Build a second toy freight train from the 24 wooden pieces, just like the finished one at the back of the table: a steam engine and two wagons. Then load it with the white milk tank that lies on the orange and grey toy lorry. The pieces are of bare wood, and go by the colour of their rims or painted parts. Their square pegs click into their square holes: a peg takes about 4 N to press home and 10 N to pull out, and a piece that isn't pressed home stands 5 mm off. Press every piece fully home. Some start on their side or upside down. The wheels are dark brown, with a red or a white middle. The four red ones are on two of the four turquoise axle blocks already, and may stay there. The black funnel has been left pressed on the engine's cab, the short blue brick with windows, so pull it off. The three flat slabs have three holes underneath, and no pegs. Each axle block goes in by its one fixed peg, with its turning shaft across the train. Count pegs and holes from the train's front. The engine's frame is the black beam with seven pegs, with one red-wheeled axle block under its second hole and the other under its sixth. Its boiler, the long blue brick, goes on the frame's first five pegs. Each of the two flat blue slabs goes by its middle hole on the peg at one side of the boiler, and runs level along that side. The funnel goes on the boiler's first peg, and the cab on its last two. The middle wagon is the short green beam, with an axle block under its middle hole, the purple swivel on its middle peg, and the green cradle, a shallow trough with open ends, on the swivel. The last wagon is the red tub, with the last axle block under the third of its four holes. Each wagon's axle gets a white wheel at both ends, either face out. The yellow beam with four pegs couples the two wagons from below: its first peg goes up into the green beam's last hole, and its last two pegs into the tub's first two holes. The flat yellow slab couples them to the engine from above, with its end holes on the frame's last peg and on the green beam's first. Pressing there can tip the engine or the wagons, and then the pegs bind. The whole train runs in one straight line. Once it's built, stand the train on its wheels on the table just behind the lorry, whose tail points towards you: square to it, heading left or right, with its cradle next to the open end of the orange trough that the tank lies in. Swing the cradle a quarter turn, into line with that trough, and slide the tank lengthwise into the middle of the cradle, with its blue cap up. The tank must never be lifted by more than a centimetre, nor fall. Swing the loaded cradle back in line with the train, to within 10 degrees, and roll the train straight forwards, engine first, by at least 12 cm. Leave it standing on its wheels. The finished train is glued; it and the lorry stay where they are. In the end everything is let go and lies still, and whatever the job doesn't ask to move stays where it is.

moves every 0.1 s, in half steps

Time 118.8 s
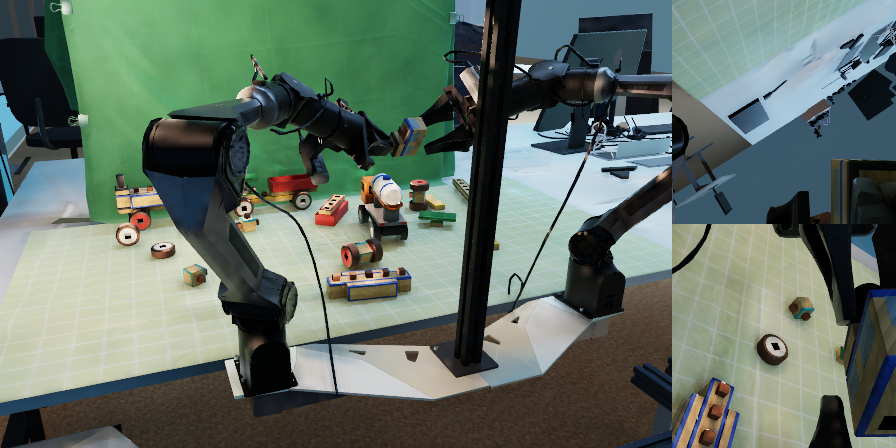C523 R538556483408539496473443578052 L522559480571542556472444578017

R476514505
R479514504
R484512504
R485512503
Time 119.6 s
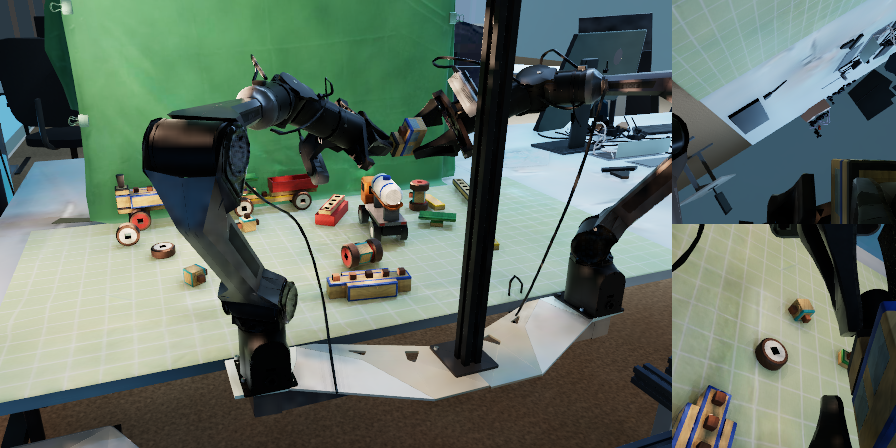C523 R534559483408539496473444578052 L522559480571542556472444578017

R495508504
R495508504
R496506502
R496506502
R496508502
R497508505
R497508505
R498508503
R496508502
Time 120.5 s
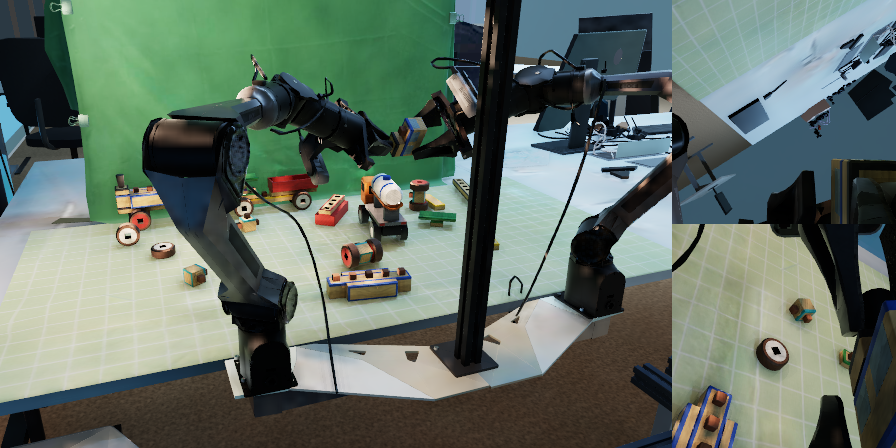C523 R533559483408539496473444578052 L522559480571542556472444578017

R496508502
R496508502
R496512507
R494516510
R494516510
R495514509
R497512505
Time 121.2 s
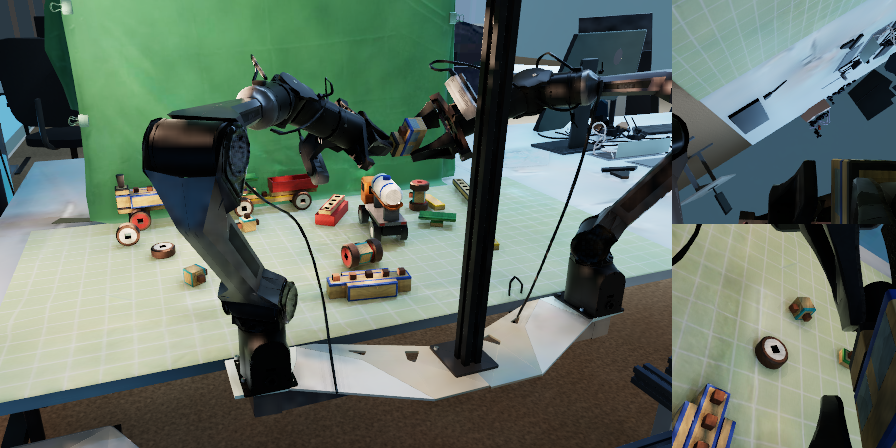C523 R533560484408539496473444578052 L522559480571542556472444578017

R498510503499500497467
R498510503499500497467
R497508505499500497480
R497508505501500498489
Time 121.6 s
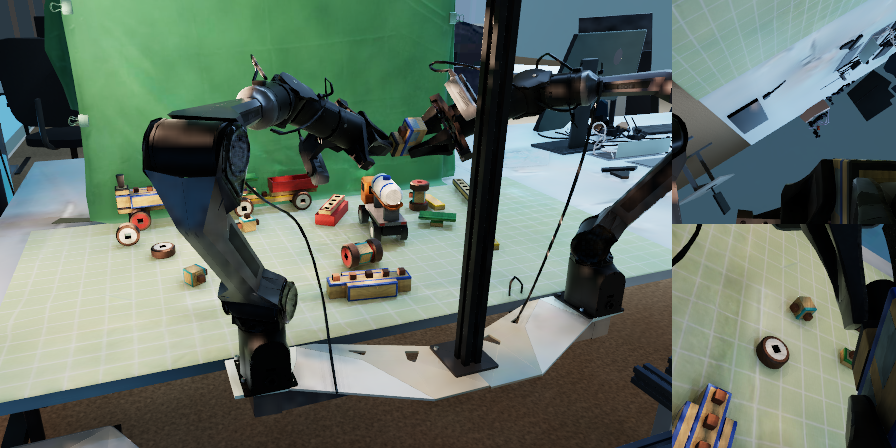C523 R533560484408539495473444578031 L522559480571542556471445578017

R498508503501500498489
R498508503501500498489
R497506505
R497506505
R497506505
R497506505
R498506503
R498506503
R498504503
R498504503
R498504503
R498504503
R498504503
R498504503
R498504503
R501502503
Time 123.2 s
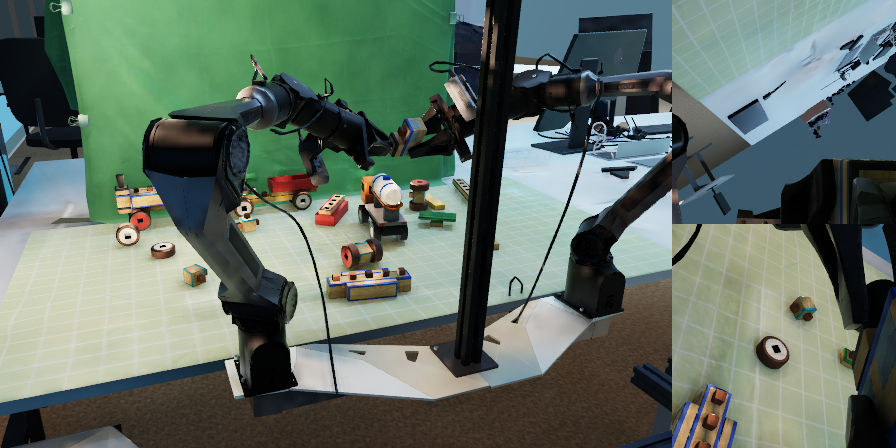C523 R533560484408539495473444578031 L522560480571542556471445578017

hold
R501502505 L498500503502498501490
R502502508501502498490 L495500504
R504502509503502499490 L493500505502496501490
R505502512504504498490 L491500504
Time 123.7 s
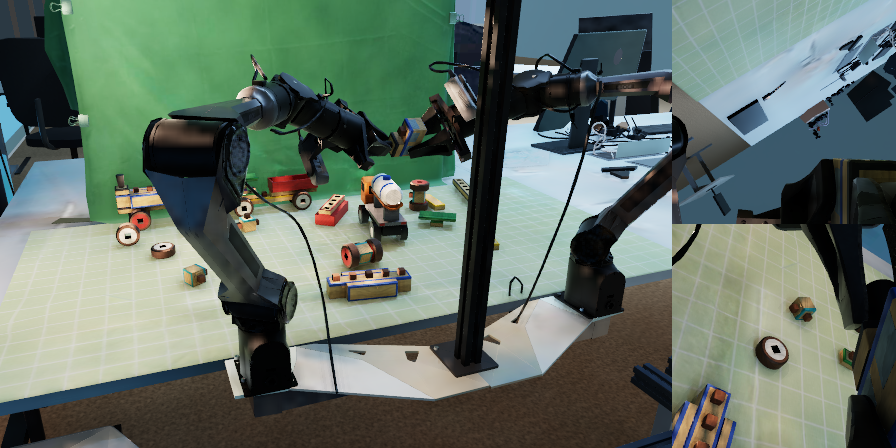C523 R533560484408539495473444578031 L522560480571542556471444578017

R505504515504504498490 L491500504503496502490
R506506517504506498490 L488500505502496504490
R506506517504506498490 L488500505504496505490
R507506520504508498490 L487500506504494505490
R509506521505508496490 L485500505504494505490
R507508523506508497490 L485498505505494503490
R509506524505508499490 L484498507505494503490
R509506524506508497490 L483498506507494504490
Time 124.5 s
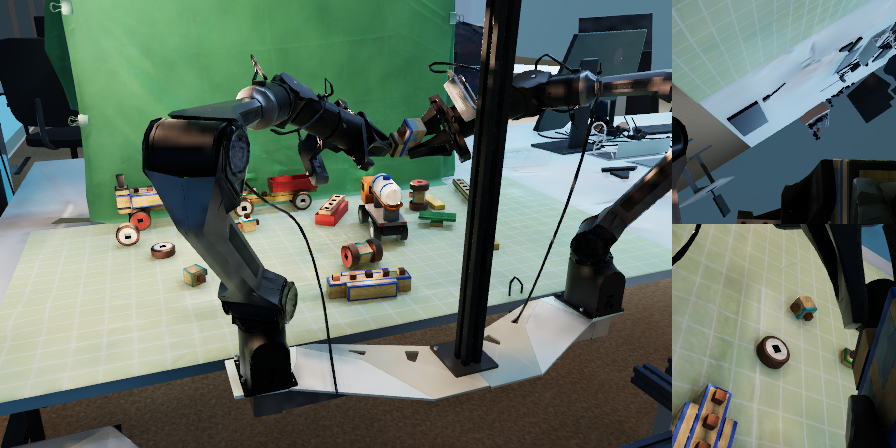C523 R533561484408539495472444578031 L522560480571543556471444578017

R509506524506508497490 L483500506506494506490
R511506525506510497490 L483498506506494506490
R509506524505510499490 L483498506505494503490
R509506524505510499490 L484498507505494503490
R509506524506508497490 L484498507505494503490
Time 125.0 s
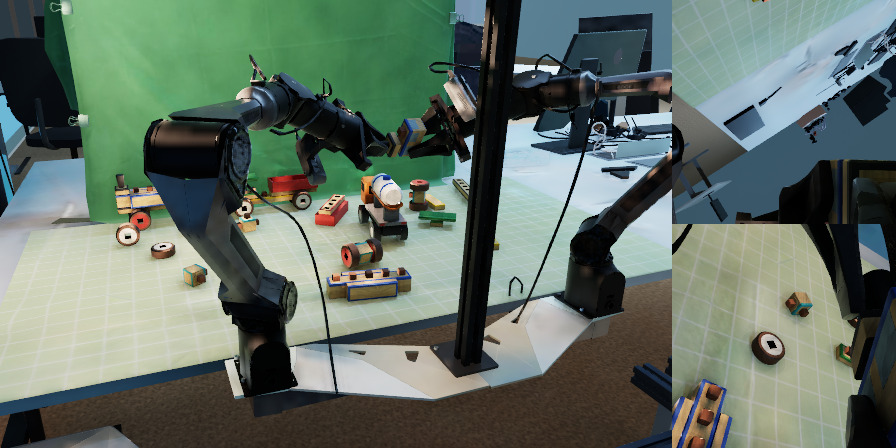C523 R533561486408539498474443578031 L520560481569543558470443577017

R510506519505506496490 L488500505505496503490
R507504508 L495498501
R503500502 L496502502
L496504502
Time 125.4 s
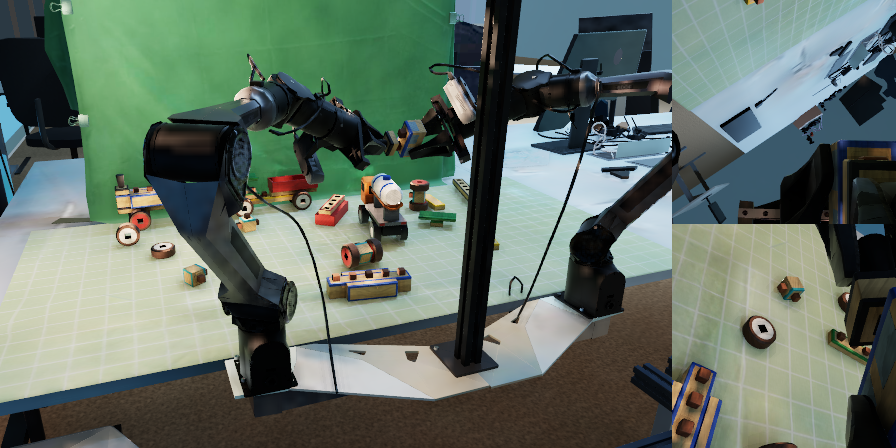C523 R534562488409540500475442577031 L520559481569542559470442576017

L497504505
L497504505
L497504505
L495504504
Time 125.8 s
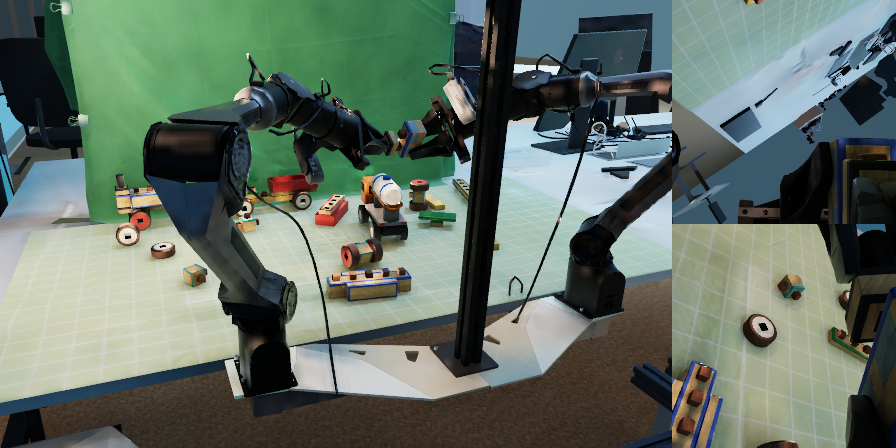C523 R534562488409541501475442578031 L520559480569542559470442576017

L495504504
R502496497 L497504505
R502496497 L498504503
R501496498 L498504503
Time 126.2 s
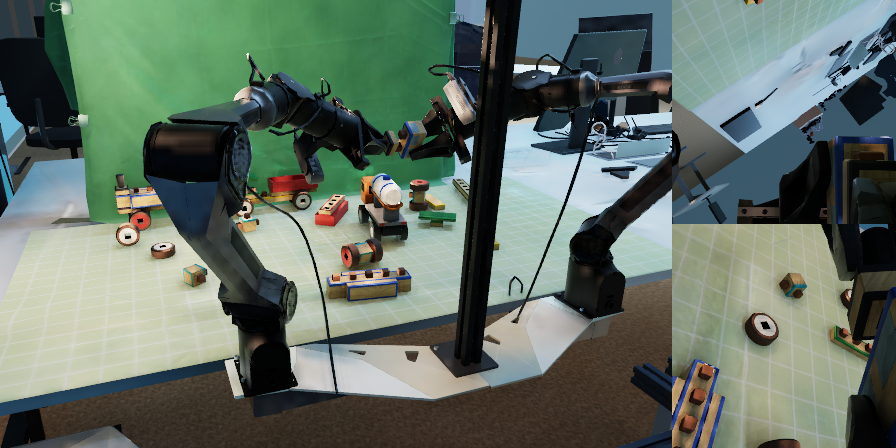C523 R534562488409541501474443578031 L520559480569542559471442576017

R501496498 L497504505
R501496498 L495504504
R515496506501500503490 L480508498500498504490
R530496513 L464512491499500506490
R538484534504508505490 L474532485493510517490
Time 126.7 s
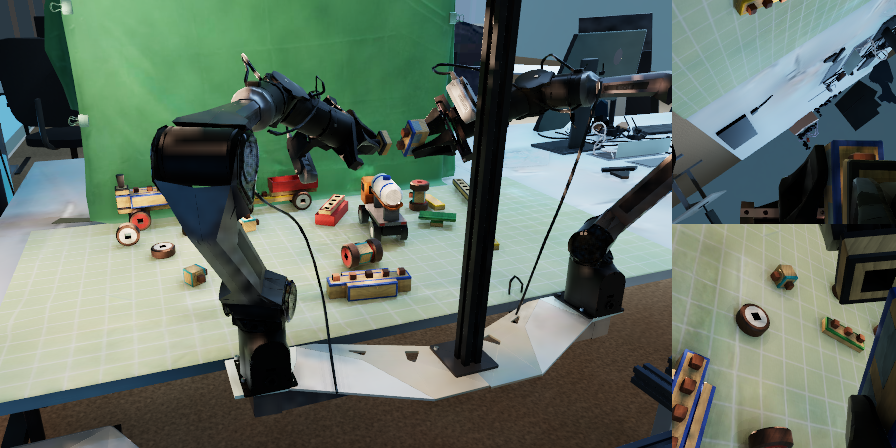C523 R536562491409541503477442578031 L516560480567543560471441575017

R540472546506514506490 L498550480489522526490
R536462561508522507490 L513558482487526530490
R532454568509524508490 L512556491491524532490
R527452562511522509490 L510550494492520530490
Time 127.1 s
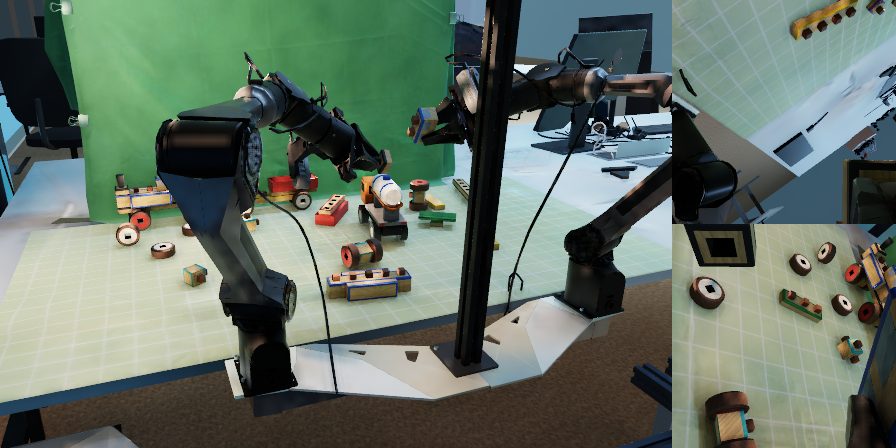C523 R542557502409539516488439578031 L517567477567555549489442581017

R529454561511522509490 L510552494493522533490
R532454560512524507490 L510558494492524537490
R523464539508516507490 L508562493493526540490
R512476516504508505490 L506564494492526542490
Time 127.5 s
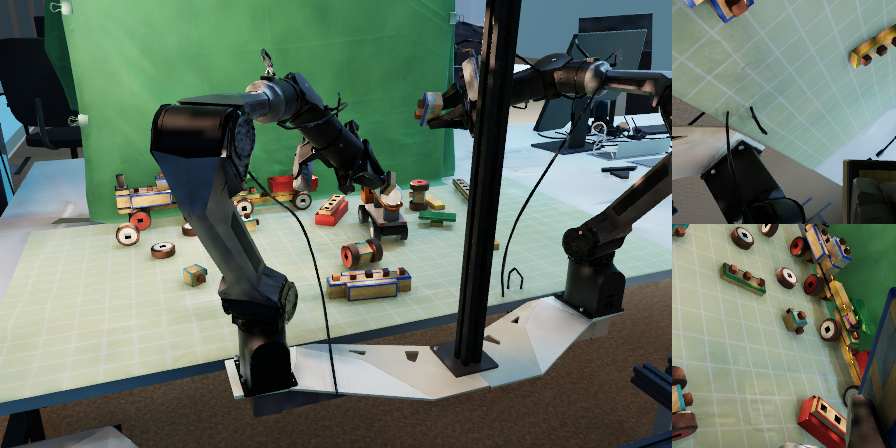C523 R547552511411536528498435576031 L519575476561569538511444582017

R504486500 L505560496494528543490
R500488496 L504558498495528544490
R500490496 L503556499498528543490
R500490496 L501554498501526542490
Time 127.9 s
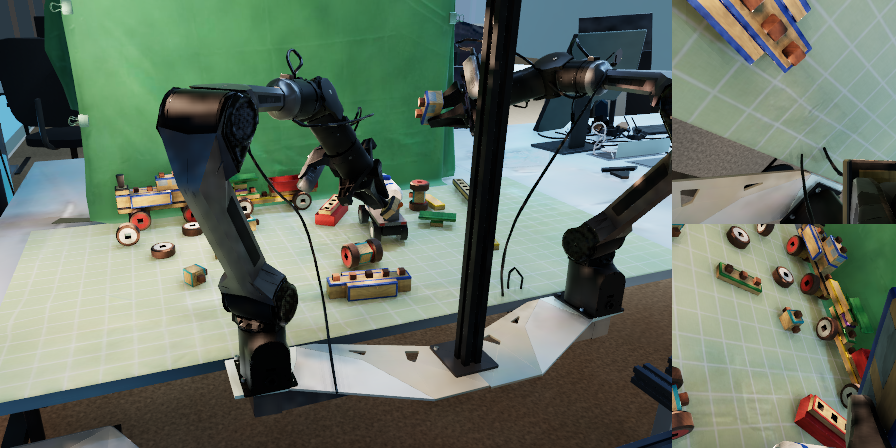C523 R547552512411535529499435576031 L521585475549583527537452580017

R500490496 L499550502503526543490
R500490496 L500548504503526543490
R500492496 L500544507505528542490
R500492496 L499542509506528541490
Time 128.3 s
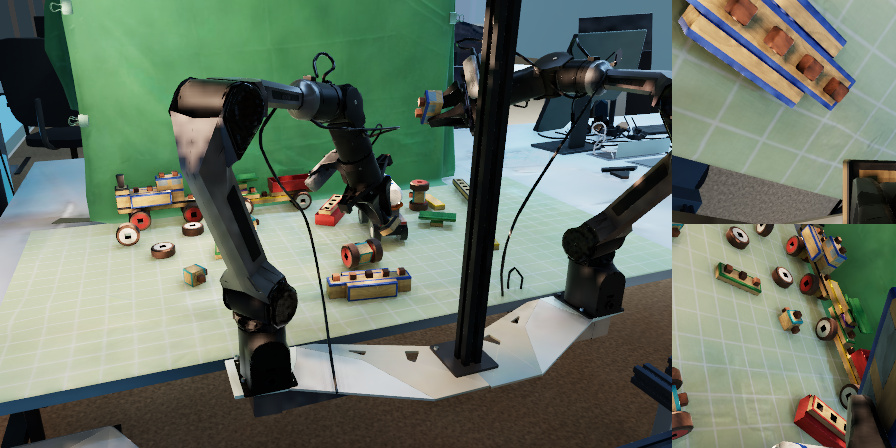C523 R547552512411535529499435576031 L521592475534591523558461571017

R500492496 L501538510508528542490
R500492496 L502536513511528541490
R501492494 L505532515514528540490
R501492494 L506530517514528540490
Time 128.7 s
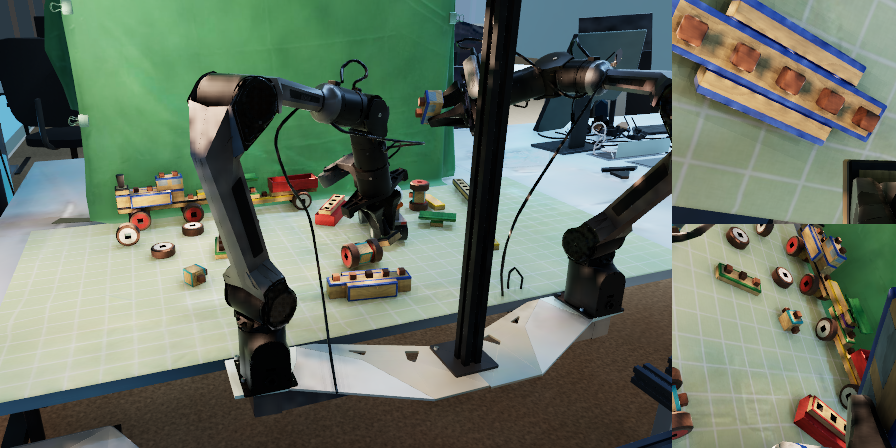C523 R547552512411535529499435576031 L523597476518595524576471558017

R500492496 L510526519516528540490
R500494496 L511522520517528538490
R500494496 L516518521520528537490
R499494497 L519516523520528537490
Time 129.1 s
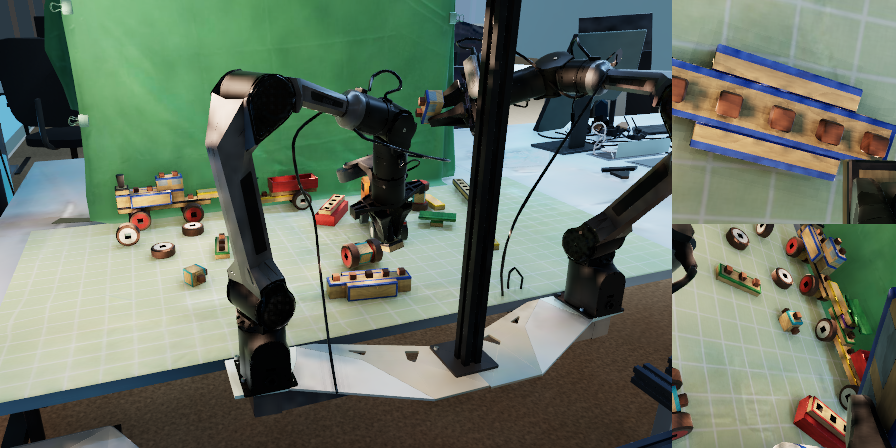C523 R547551512411535529499435576031 L526601479504595531589483542017

R499494497 L525512521523530536490
R500494496 L529510522524530535490
R500494496 L527516521522526529490
R499494497 L524520519521520524490
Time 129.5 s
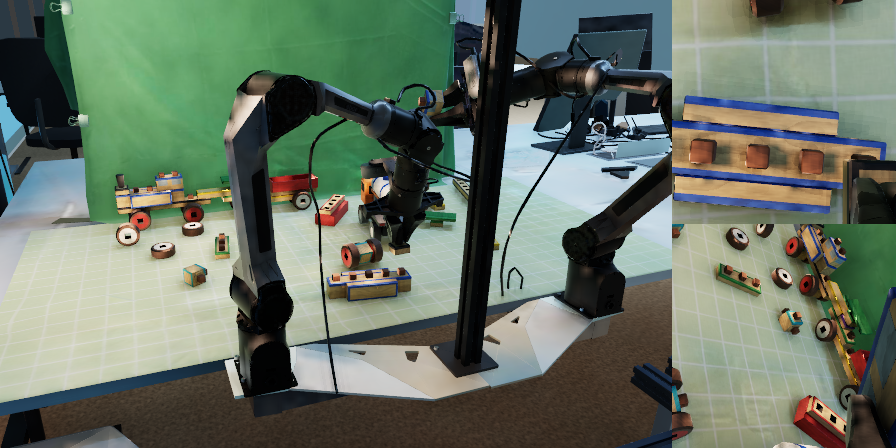C523 R547551512411535529499435576031 L530603481494591541597495525017

R499494497 L515518514514512515490
R500494496 L510520511509508508490
R500494496 L505522507506504506490
R499494497 L502526504504504505490
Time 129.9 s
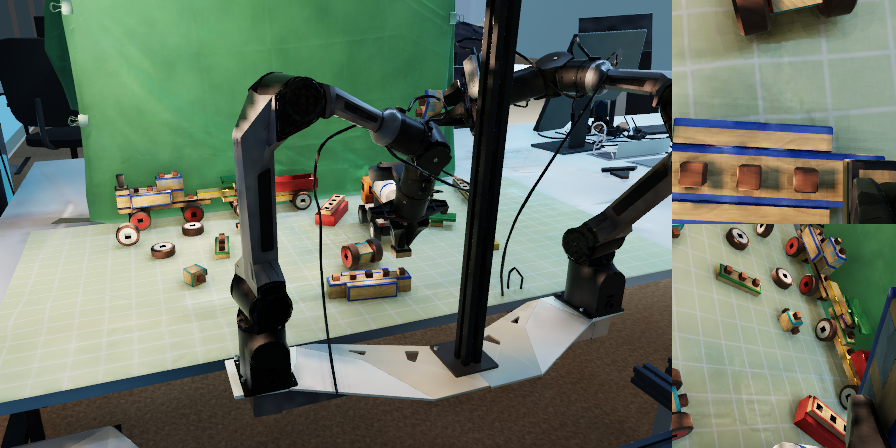C523 R547551512411535529499435576031 L531606482491589545598499522017

R499494497 L503526502
R500494496 L502522501
R499494497 L501522503
R499494497 L501524503
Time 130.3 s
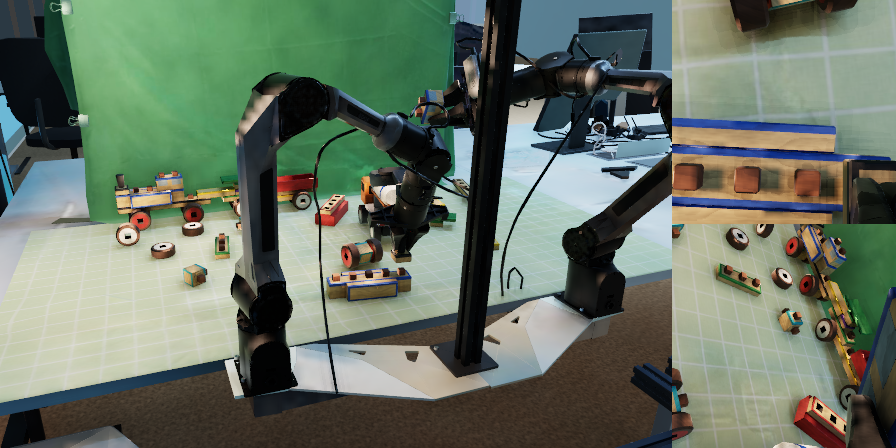C523 R547551512411535529499435576031 L531608482491589546598499522017

R499494497 L501522503
R500494496 L501516503
R500494496 L501512503
R499494497 L501510503
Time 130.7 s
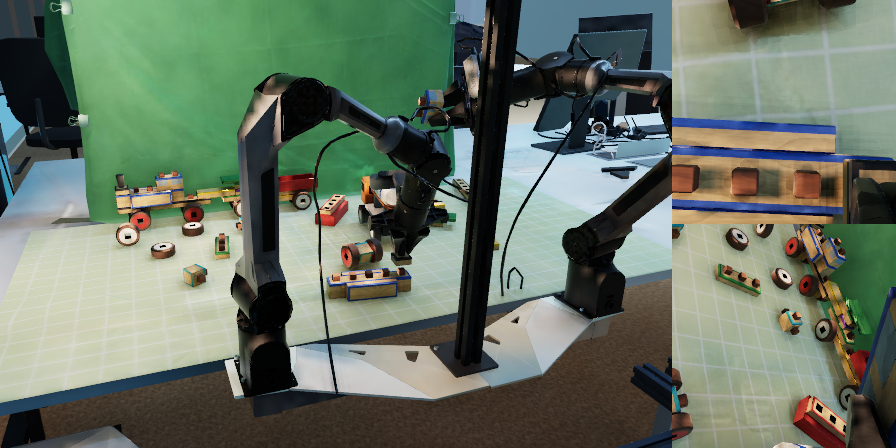C523 R547551511411535529499435576031 L532609482491588546598499521017

R499496497 L499510502
R499496497 L499510502
R499496497 L499508502
R499496497 L499508502
R499496497 L499508502
R499496497 L501508503
L501508503
L500508500
L500508500
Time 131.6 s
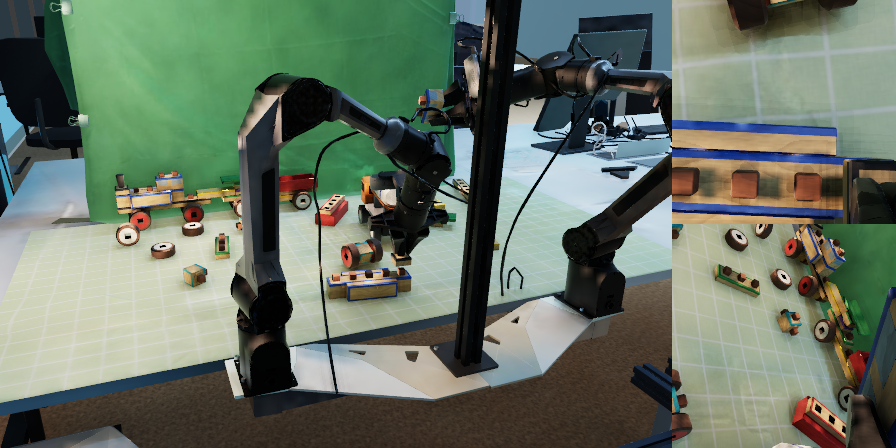C523 R547551511411535529499435576031 L532610482491588546598499521017

L500506500
L502506501
L502506501
L502506501
L502506501
L502504501
L500504500
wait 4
L500504500
L500506500
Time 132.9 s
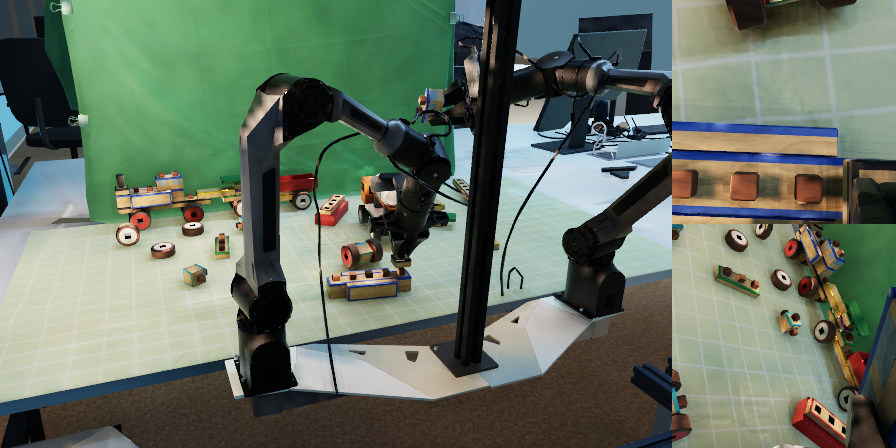C523 R547551511411535529499435576031 L532610482491588546598500521017

L501510498
L501510498
L501510498
L500510500
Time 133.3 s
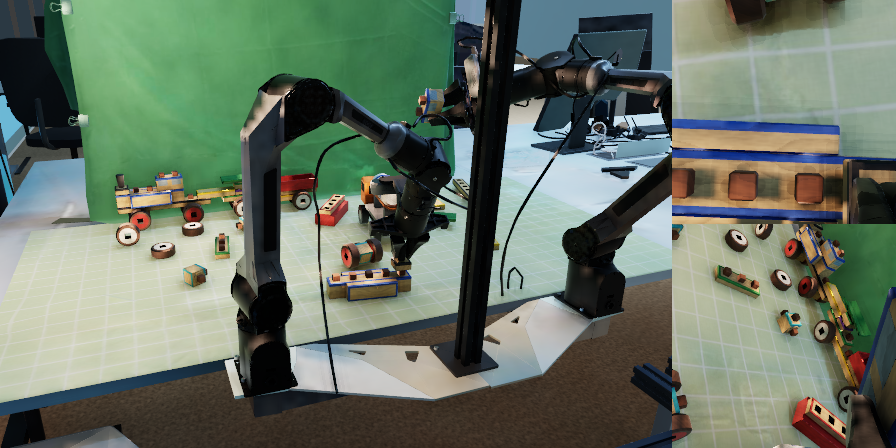C523 R547551511411535529499435576031 L532612482491588546598500520017

L500506500
hold
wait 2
L500504500
L500508500
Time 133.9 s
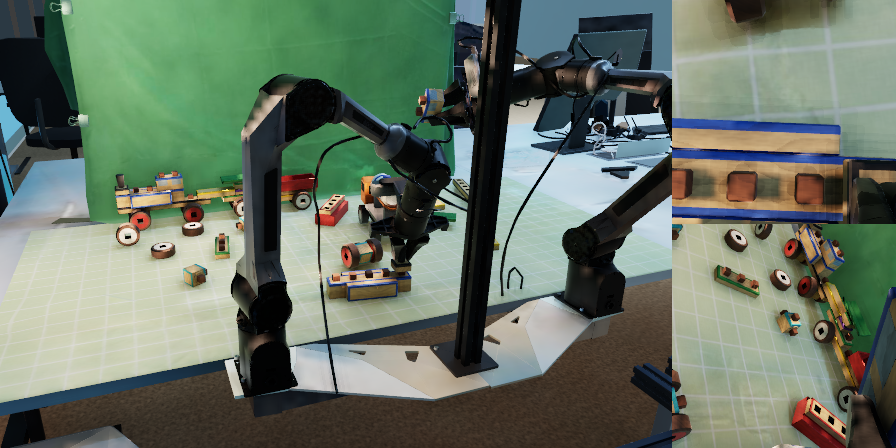C523 R547551511411535529499435576031 L532613482491588547598500520017

L500508500
L500508500
L498508499
L498508499
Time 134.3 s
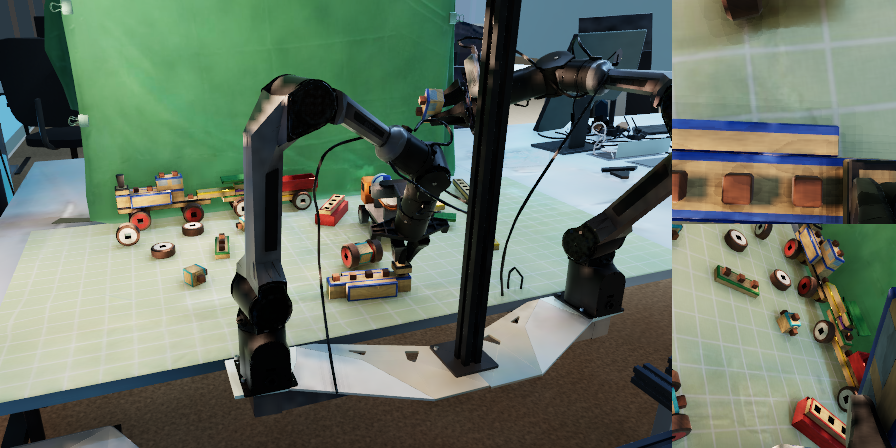C523 R547551511411535529499435576031 L532614482491588547598499520017

L497508498
L496508495
L497506498
L497506498
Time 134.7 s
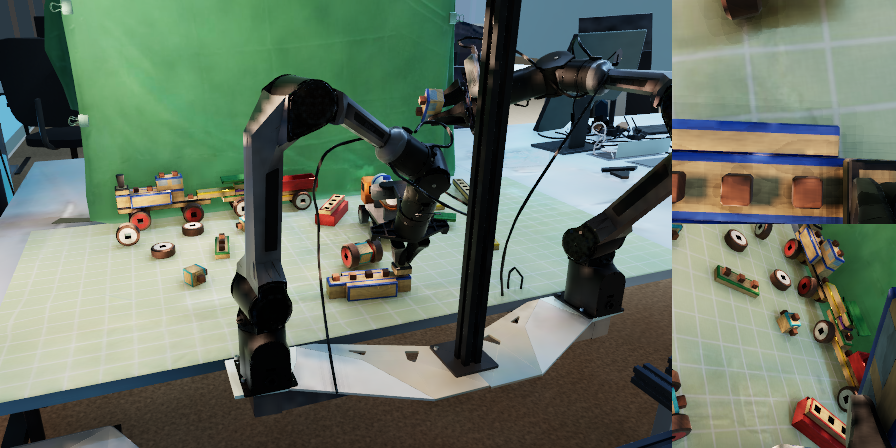C523 R547551511411535529499435576031 L532614482491588547598499520017

L497506498
L497506498
L495506497
L497504498
L497504498
L497504498
L497504498
L497504498
L497504498
L497504498
L497502498
L497502498
L497502498
L497502498
L494510494496500502490
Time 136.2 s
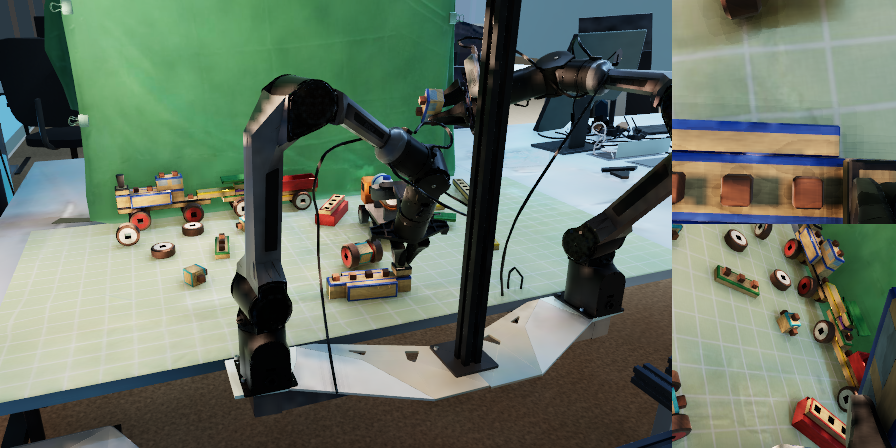C523 R547551511411535529499435576031 L532614482491588547598499520017

L492518493
L492524491494500506490
L489530487493498508490
L487530486493494508490
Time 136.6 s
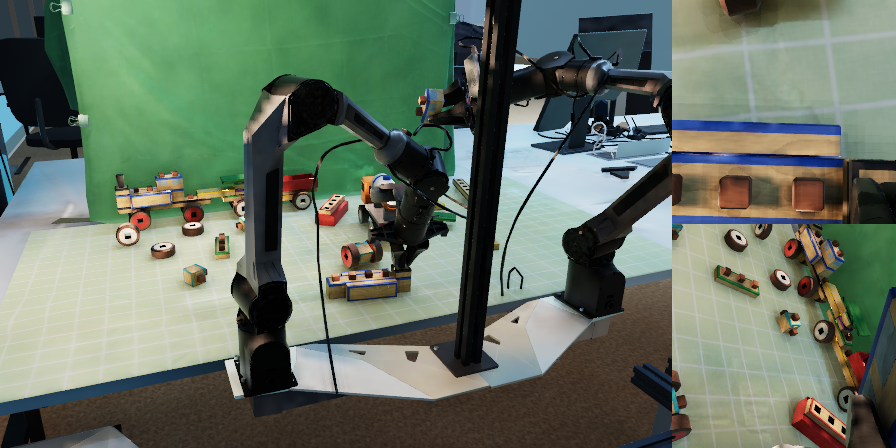C523 R547551511411535529499435576031 L532615482492588547598499519017

L486536485491492508490
L486536485491492508490
L486536485491492508490
L485536486491496508490
L484534488491502508490
L484534488491502508490
L485534486492500507490
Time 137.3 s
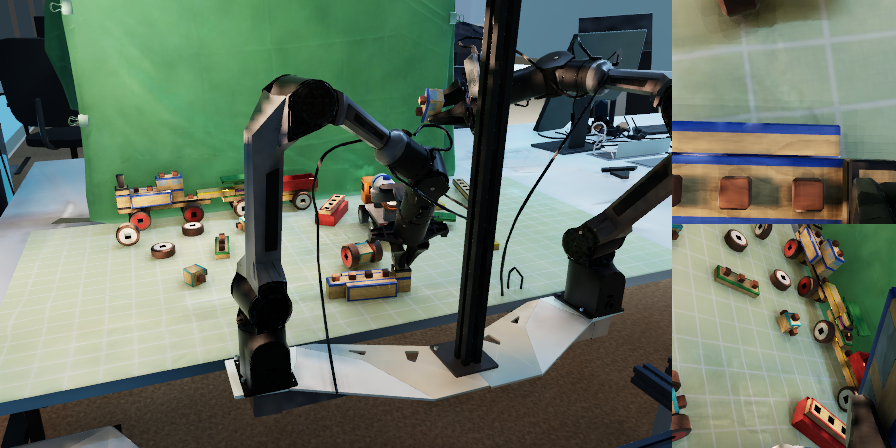C523 R547551511411535529499435576031 L532615482492588547598500518017

L487534486492498507490
L488534484492494507490
L493524489494494506490
L496514495496494502490
L496508500499496502490
L498502503500500500490
L499498502500498500490
L501496498498496499490
L498494499
L497494501
L499494502
L499494502
L499494502
L500494500
L499492502
L499494502
L499494502
L499494502
L499494502
L499494502
L500494500
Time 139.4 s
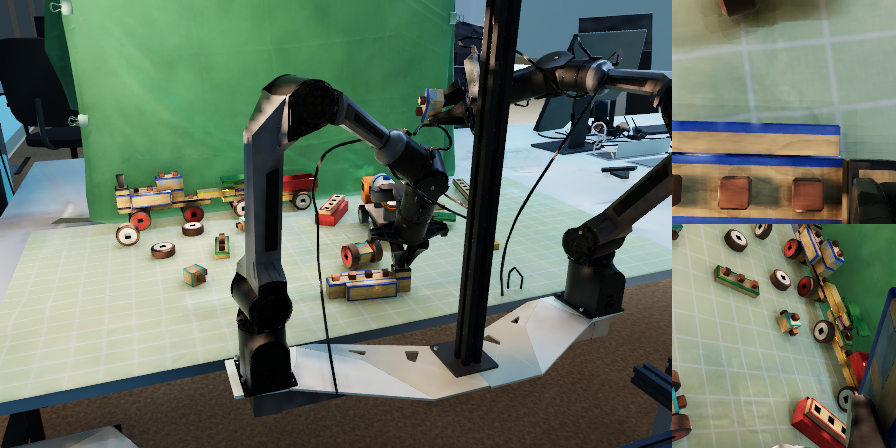C523 R547551511411535529499435576031 L532615482492588547598499519017

L500494500
L500494500
L500494500
L500500500
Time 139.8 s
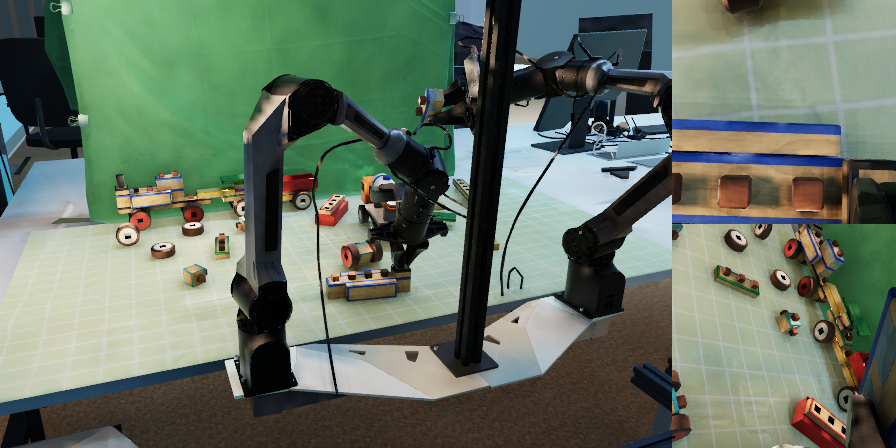C523 R547551511411534529499435576031 L532615482491588546598500519017

L502506501
L501506503
L502504501
L502504501503500499522
L502504501503500499522
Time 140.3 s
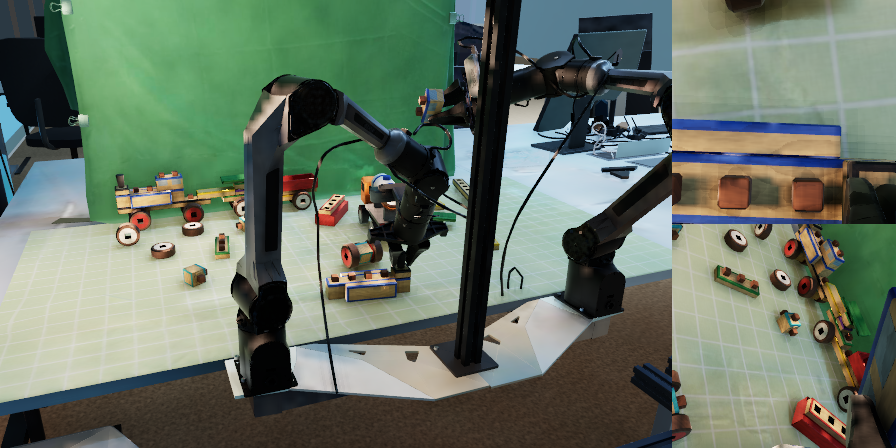C523 R547551511411534529499435576031 L532615482491588546598499521029

L501504503502500501516
L501504503
L501502503
hold
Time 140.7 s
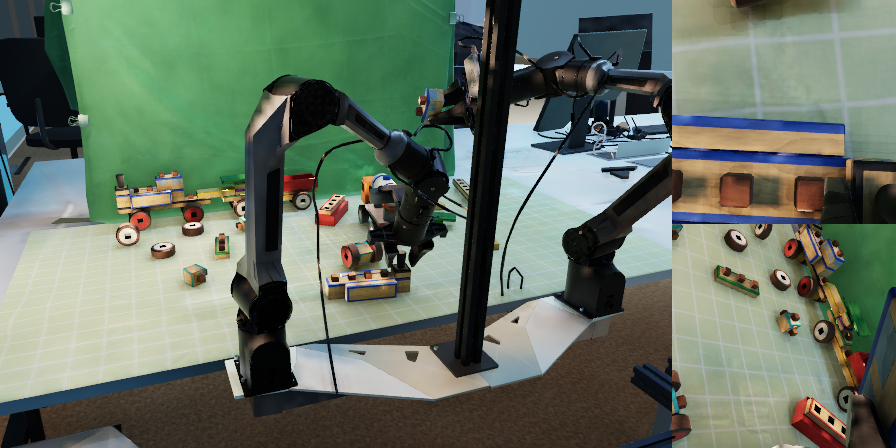C523 R547551511411534529499435576031 L531616482491588546598499521038

hold
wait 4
L503480490
L509460477
L508444470498500496516
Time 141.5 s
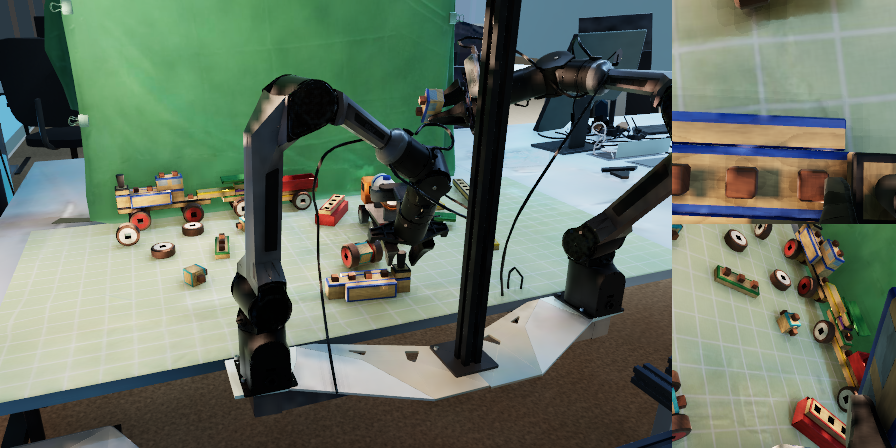C523 R547551511411534529499435576031 L531614480489588547598501521041

L509434468494494490516
L505444475486486480508
L501456482480478475500
L504462489476474470500
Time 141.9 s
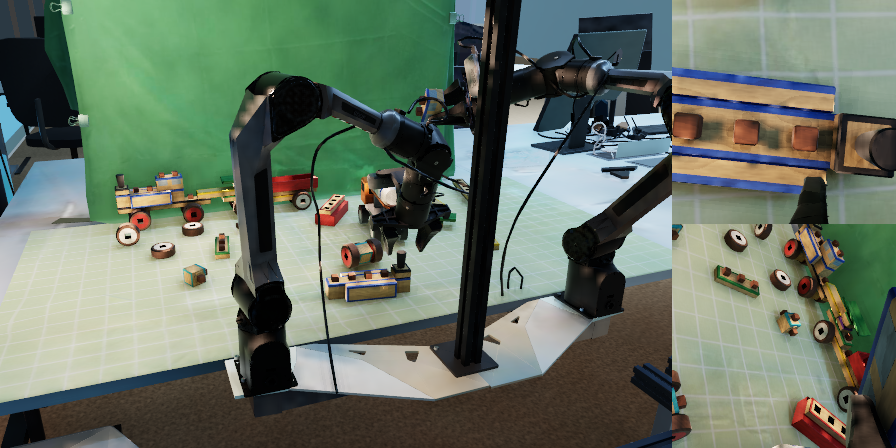C523 R547551511411534529499435576031 L532606477494592540596494529053

L506464494473472466500
L512458495476474463500
L515454497478474459500
L519448499480476458500
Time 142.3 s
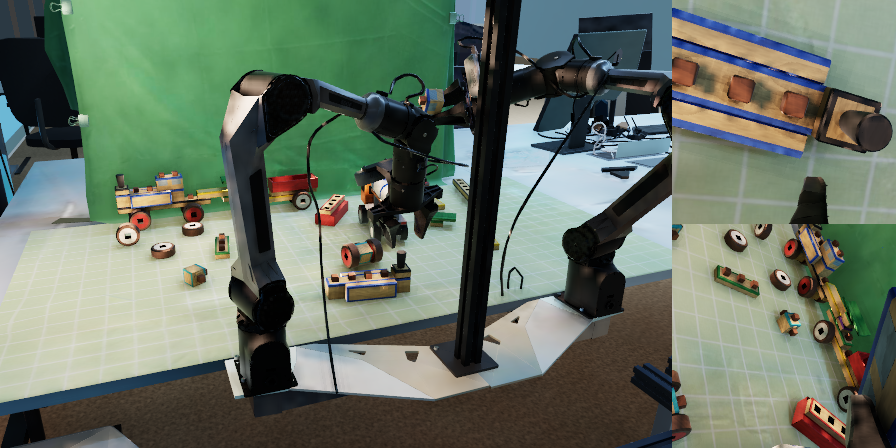C523 R547551511411534529499435576031 L533601476506596527587482546053

L522442501481478457500
L525436505482480455500
L528430507484480451500
L529422510487480451500
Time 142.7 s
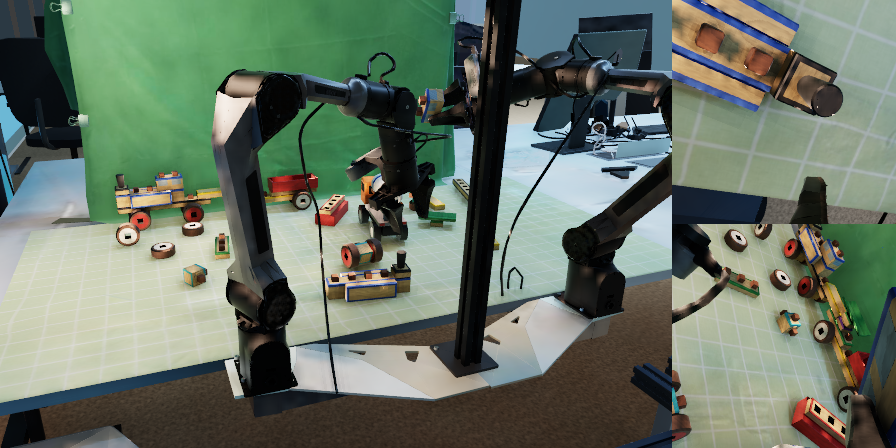C523 R547551511411534529499435576031 L535593478524595519574469560053

L528414512490482450500
L527406513492484449500
L526402515494484450500
L523396516497486450500
